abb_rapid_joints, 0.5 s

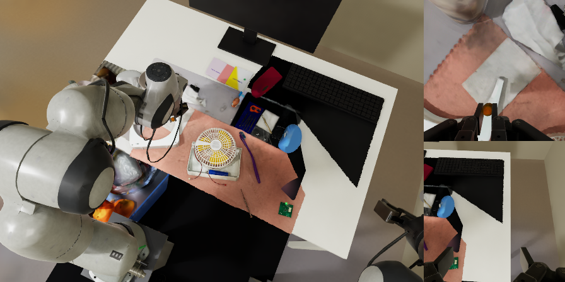R joints -7 -65 -6 -161 -1 126 -10, 353 -367 406, 52 -2 -86, -1 -100 2, 88. L joints 3 7 -1 -144 3 153 -40, 476 332 83, 5 3 -100, 64 -77 1, 15. Camera 115 20 1102, 31 13 -94, 38 -92 0
T_ROB_R: MoveAbsJ [-6.9,-64.8,-6.0,-161.2,-1.3,126.5,-10.2], vmax, fine, tool0;
T_ROB_R: g_MoveTo 87.8;
T_ROB_L: MoveAbsJ [3.4,6.9,-0.9,-144.3,3.2,153.3,-40.1], vmax, fine, tool0;
T_ROB_L: g_MoveTo 14.8;

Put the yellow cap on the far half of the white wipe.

T_ROB_L: MoveAbsJ [6.6,17.4,-1.0,-131.4,0.3,147.9,-35.5], vmax, fine, tool0;
T_ROB_L: g_MoveTo 0.0;
